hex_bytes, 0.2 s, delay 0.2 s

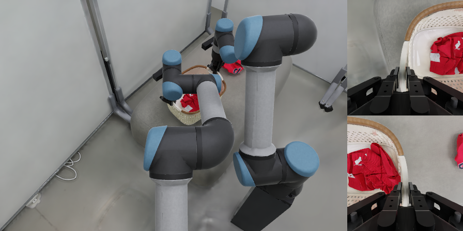R 217 1108 984, 0 100 -1, 76 0 65, 11. L -6 1107 793, 0 100 -1, 76 1 64, 11. Camera 1677, 0 84 54, 100 0 0

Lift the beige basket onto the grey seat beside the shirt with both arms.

80180A825800800800FFB80380C82C800800800FEF
